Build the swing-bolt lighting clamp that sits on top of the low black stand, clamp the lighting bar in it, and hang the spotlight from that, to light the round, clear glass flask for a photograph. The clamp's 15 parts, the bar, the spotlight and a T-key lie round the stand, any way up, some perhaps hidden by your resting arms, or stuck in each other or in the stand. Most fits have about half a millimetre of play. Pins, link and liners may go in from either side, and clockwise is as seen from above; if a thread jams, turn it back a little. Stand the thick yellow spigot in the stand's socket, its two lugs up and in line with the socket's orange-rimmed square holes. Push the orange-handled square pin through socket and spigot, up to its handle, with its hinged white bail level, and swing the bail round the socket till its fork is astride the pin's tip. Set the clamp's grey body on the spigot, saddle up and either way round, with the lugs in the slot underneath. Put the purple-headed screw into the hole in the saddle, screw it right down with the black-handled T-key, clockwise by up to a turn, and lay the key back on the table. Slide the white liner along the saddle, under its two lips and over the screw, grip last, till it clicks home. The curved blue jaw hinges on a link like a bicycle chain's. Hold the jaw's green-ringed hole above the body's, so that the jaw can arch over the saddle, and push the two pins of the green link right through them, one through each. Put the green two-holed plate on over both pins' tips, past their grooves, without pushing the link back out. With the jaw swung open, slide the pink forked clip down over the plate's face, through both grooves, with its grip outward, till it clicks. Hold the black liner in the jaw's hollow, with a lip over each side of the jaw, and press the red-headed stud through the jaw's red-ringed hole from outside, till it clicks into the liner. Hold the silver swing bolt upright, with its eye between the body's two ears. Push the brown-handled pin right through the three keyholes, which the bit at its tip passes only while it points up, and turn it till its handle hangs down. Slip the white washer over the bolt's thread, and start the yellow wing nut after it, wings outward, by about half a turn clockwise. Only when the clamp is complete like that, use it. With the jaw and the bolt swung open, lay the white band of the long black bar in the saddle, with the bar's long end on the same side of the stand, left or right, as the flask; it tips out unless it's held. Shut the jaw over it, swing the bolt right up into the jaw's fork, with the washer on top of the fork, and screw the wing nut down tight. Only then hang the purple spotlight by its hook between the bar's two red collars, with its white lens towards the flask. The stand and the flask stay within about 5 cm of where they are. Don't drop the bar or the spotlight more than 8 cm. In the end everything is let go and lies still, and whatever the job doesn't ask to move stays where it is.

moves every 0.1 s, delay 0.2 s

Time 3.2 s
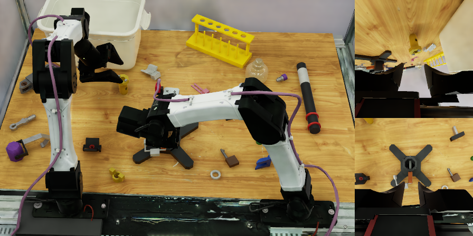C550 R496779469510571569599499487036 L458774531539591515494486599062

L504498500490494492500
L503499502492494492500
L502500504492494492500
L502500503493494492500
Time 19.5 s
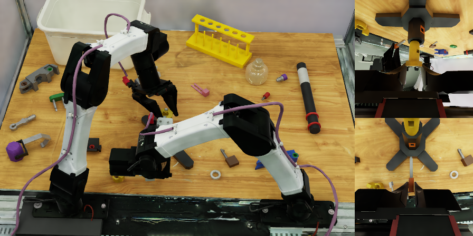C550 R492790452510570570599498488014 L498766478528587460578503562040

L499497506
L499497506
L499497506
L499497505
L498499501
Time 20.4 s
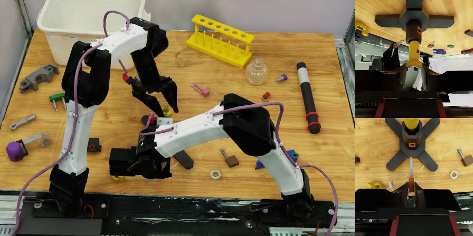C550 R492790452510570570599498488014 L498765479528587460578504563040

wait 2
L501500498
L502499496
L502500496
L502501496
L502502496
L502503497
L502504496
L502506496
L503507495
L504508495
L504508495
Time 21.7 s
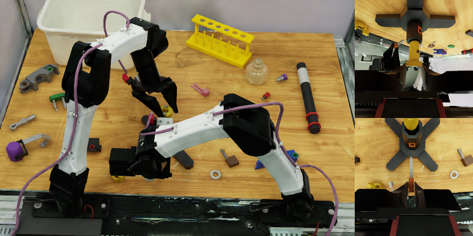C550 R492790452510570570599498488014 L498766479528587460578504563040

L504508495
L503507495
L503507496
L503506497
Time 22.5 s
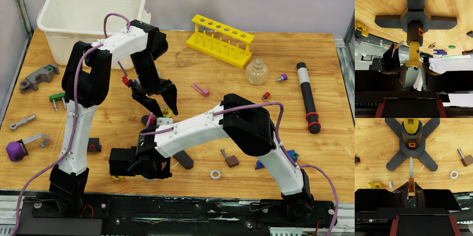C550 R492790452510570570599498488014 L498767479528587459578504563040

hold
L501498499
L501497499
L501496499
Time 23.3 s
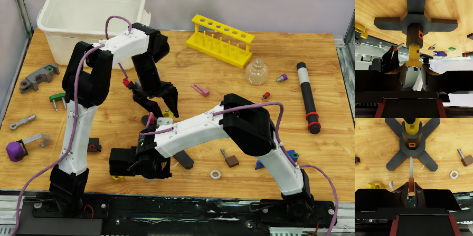C550 R492790452510570570599498488014 L498769478528587460577504563040

L500498499
hold
hold
hold
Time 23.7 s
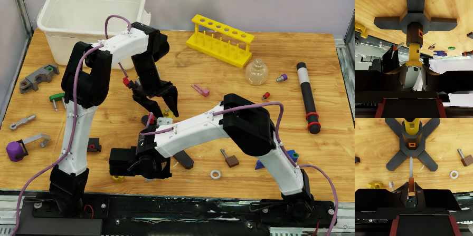C550 R492790452510570570599498488014 L498768478528588461577504563040

L500504500
L500508500
L500511500
L500513500
L501513500
L501513500
L501514500
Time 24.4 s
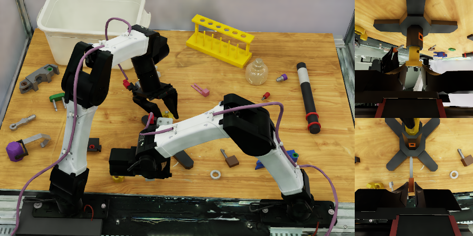C550 R492790452510570570599498488014 L498772478528588461577503563040

L501515500
L501515500
L501515500
L501514500
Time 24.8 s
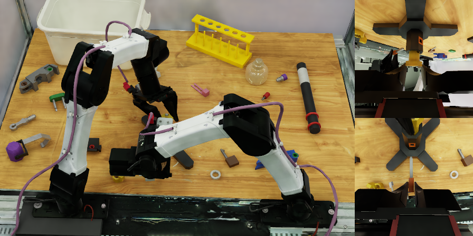C550 R492790452510570570599498488014 L498774478528588462577503563040

L501515500
L501516500
L501516500
L501515500
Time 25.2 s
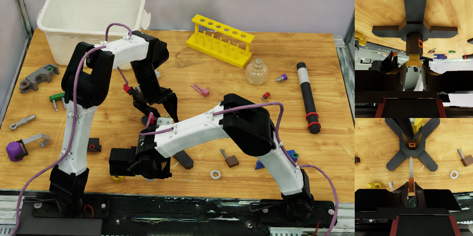C550 R492790452510570570599498488014 L498775478529588462577502563040

L501514500
L501514500
L501514500
L501514500
L501513500
L501513500
L501513500
L500506505501499500490
L500500509503498499490
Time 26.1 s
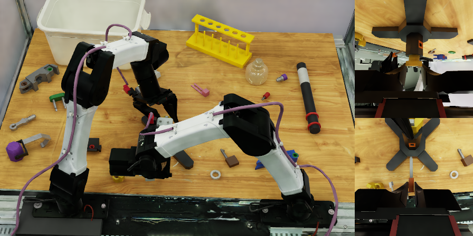C550 R492790452510570570599498488014 L498776478529588462577502563040

L501500509503498499490
L501500509503499499490
L501500508503499499490
L501500508503499499490
L501500508503499499490
L501500508503499499490
L502500505502500499490
L501500501501500500490
L501500498500501500490
L501500498
L501500498
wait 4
L501500499500500500514
L501500499500500500512
L500500499500500500512
L499500498
L499499497
L498499496
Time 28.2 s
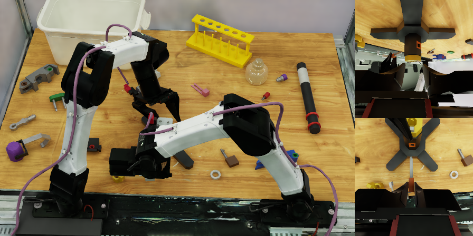C550 R492790452510570570599498488014 L499776479530588464577500564051

L499499496
L499499497
L499499497
L499499498
L499500498
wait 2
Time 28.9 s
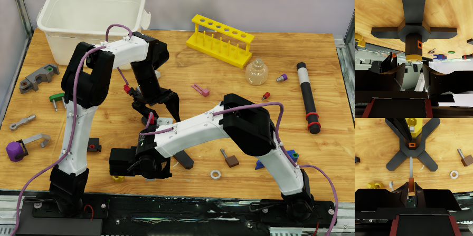C550 R492790452510570570599498488014 L499776478529588462577502563051

hold
L497490503
R500499500 L495481506
R502497508500501502490 L488474506504501498500
R504495517500502504490 L483469507509503496500
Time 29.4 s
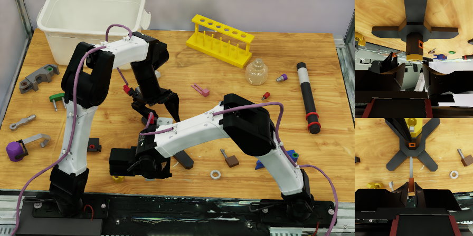C550 R492790452510570570599498488014 L498775477528588461577504563051

R505495521500502503490 L473481501516506493500
R507494521 L465494497520509492500
R503491512 L460510492524511492500
R501491504500498502490 L462518497527513492500
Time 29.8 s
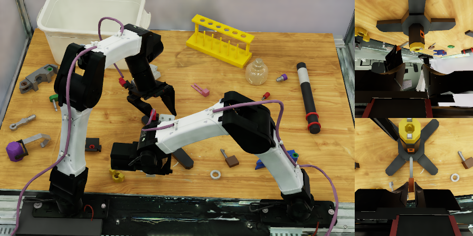C550 R494791458512570570599498484014 L493767475533589468578494562051

R501491499500498502490 L464521503530513491500
R502491499 L465520506532514491500
R503491499 L465520507533514491500
R503491499 L465519507533514491500
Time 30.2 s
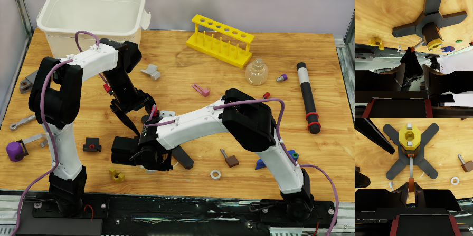C550 R493791459512571570599499485014 L481770467538590482582476552051

R502492499 L467517508531514492500
R500495499 L472515510529513493500
L478512510525513494500
R501503499 L487509511519511495500
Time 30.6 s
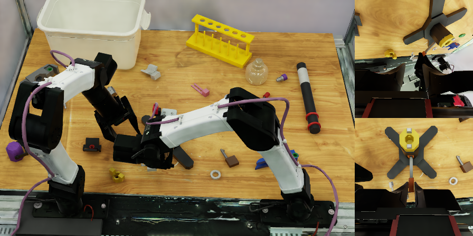C550 R493788459509571570599501486014 L470775463545589500583459538051

R501503499 L489507511516509496500
R500503499 L490507511514508496500
R500502499 L490507509513507496500
L490505509513506496500
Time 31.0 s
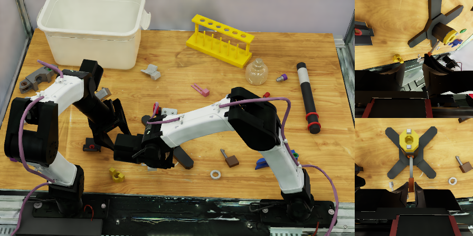C550 R494788459510571570599500486014 L466777462548587508583451526051

L492504509513506497500
L492504509512506497500
L492505509511506497500
L493505509510505497500
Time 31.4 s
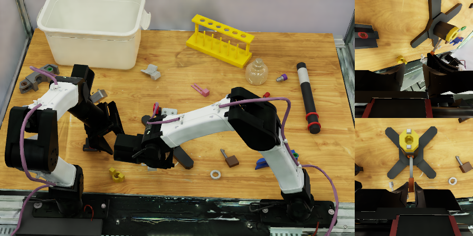C550 R494788459510571570599500486014 L463778461551585512583447520051

L495504510508504498500
L498502510508504499500
L499501512507503499500
L499502512506503499500
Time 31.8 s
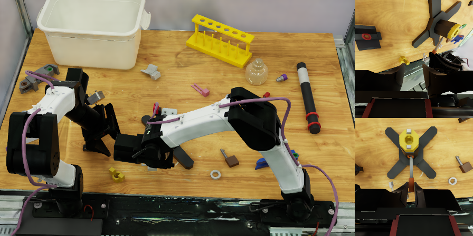C550 R494788459510571570599500486014 L461779460553584514582445517051

L499502511505502499500
L499502511505502499500
L499502510504502500500
L499502507
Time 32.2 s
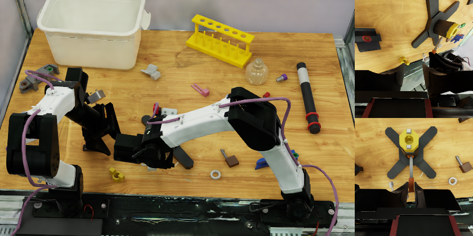C550 R494788459510571570599500486014 L461779462554583516582444514051

L499502504
L499500503
hold
hold
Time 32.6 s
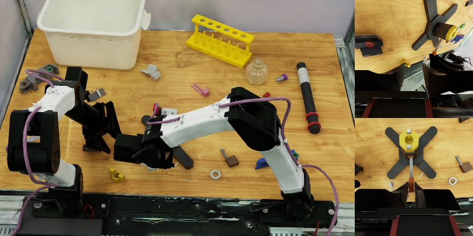C550 R494788459510571570599500486014 L461779463554583517582444511051

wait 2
R499503498500499499490
R497505497500498498490
R497505497
R498504498
R497502499
R497499499
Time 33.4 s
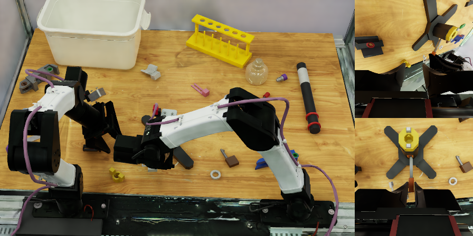C550 R494789459511571570599499486014 L461780463554583517582444511051

R497499499
R497499499
R497499499
R497499499
R498499500
R498498500
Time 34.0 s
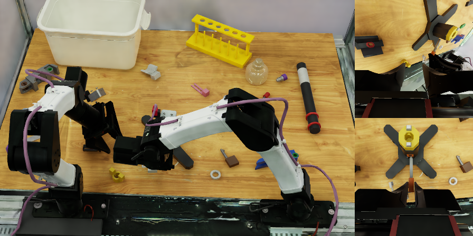C550 R494790459510571570599498487014 L461779463554583517582444511051

R498498501
R498498501
R499498501
hold
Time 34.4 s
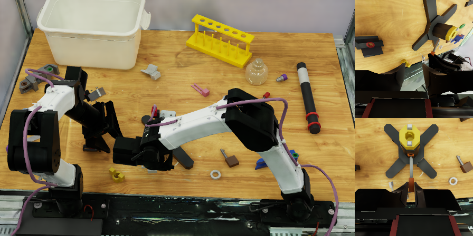C550 R493789459510571570599499487014 L461779463554583517582444511051

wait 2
R500499500
R500500500501501501490
R501500503
R501500505
R502500505
R503500505
R504500505
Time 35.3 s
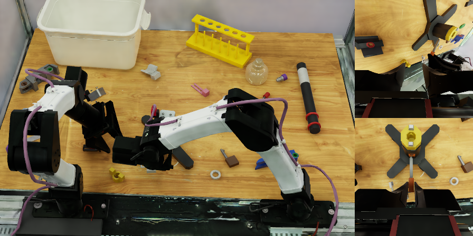C550 R493789459509570570599500487014 L461779463554583517582444511051

R504500506
R505500507
R506500509
R506501510
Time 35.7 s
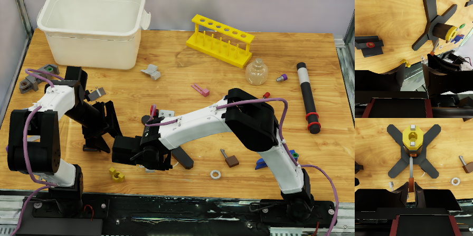C550 R492789459508570570599500488014 L461779463554583517582444511051

R507501509
R506501507
R506501507
R506501507
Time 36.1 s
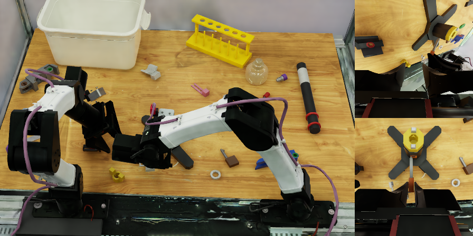C550 R492789460508570570599500488014 L461779463554583517582444511051

R506501507
R506501507
R506501506
R506500506
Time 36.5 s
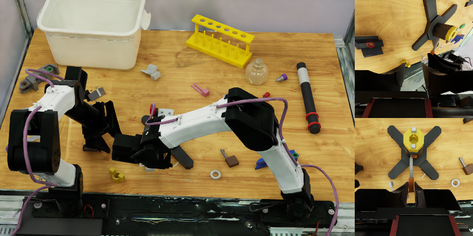C550 R492790460508571570599500489014 L461779463554583517582444511051

R506498506
R505497506
R505496506
R505496506
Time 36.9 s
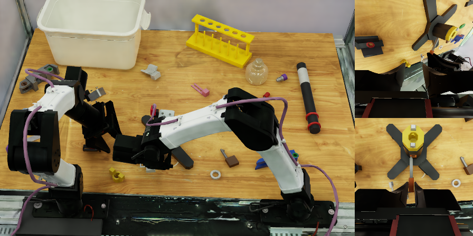C550 R492791460508571570599500489014 L461779463554583517582444511051

R504496503
R503495500
R503495499
R503495497
R502494495
R502494495
R502494495
R502494495
R503494495
R501494495
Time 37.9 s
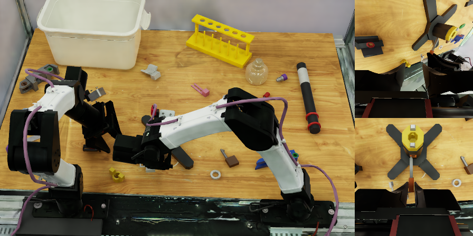C550 R493790460509571570599500487014 L461779463554583517582444511051

R498494496
R496495497
R497497497
R497499497
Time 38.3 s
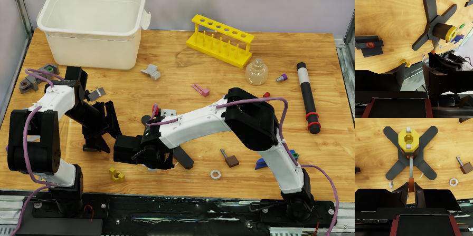C550 R494789460511570571599499486014 L461779463554583517582444511051

R497499498
R497499499
R497499500
R497499500
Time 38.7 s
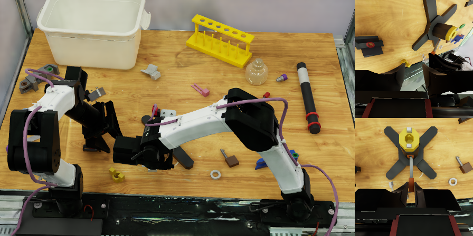C550 R494789460511570571599499486014 L461779463554583517582444511051

R497499500
R498499500
hold
R499499499
R498499498
R499499500
R500500503
R501501504
R501501505
R501503505
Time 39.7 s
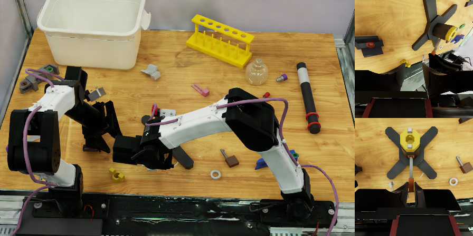C550 R493789460510570571599500486014 L461779463554583517582444511051

R502504506
R503504507
R504504508
R504504507
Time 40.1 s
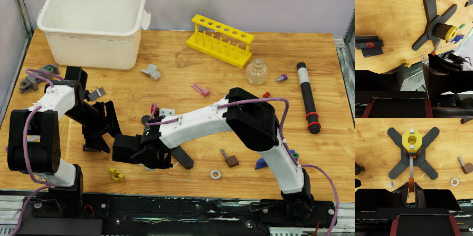C550 R492788460509570571599501487014 L461779463554583517582444511051

R504504506
R504504506
R504504507
R504504506
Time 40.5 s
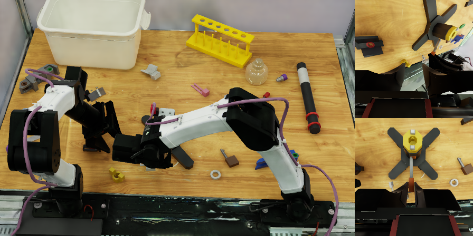C550 R492788460509570571599500488014 L461779463554583517582444511051

R504504506
R505504506
R505504506
R505503506
R505501505
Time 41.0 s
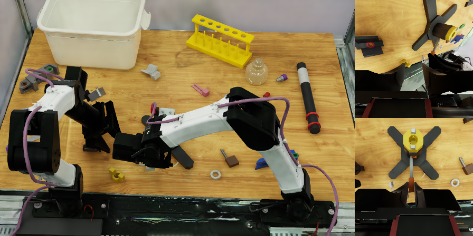C550 R492789460508571570599501488014 L461779463554583517582444511051

R505501505502502498490
R505501505502502498490
R504500503502502498490
R504499500
R503499498
R503498496
R502497494
R502498494
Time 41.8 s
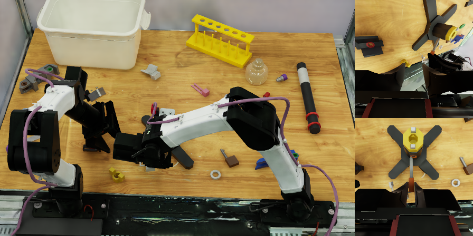C550 R492789460507571570599502488014 L461779463554583517582444511051

R503498495
R502498495502500498490
R502498495502500498490
R500498494
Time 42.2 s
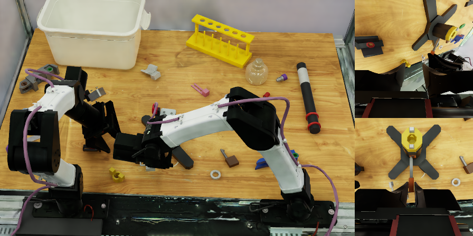C550 R493789460508571570599501487014 L461779463554583517582444511051

R500498493
R500499494
R500498495
R498498496
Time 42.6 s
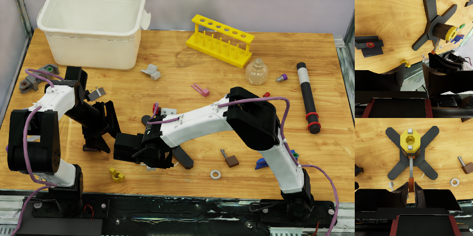C550 R494789460510570570599501486014 L461779463554583517582444511051

R497499497
R498501498
R499504498
R500505498
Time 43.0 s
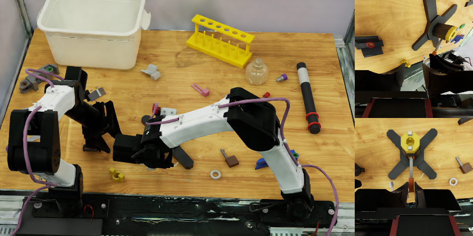C550 R493787460509569572599501486014 L461779463554583517582444511051

R500505498
R500505498
R500505498
R500505498
R500505498
R500504498
R501503498
R501502498
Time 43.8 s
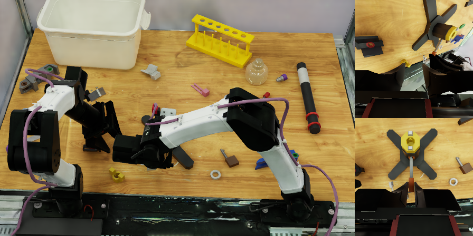C550 R493788460510569572599500486014 L461779463554583517582444511051

R501502498
R501502498
R501501499
hold
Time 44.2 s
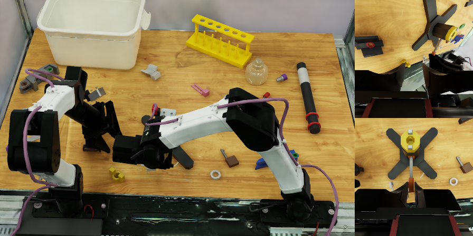C550 R493788460510569571599500486014 L461779463554583517582444511051

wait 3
R500500500
R500501500500499499490
hold
hold
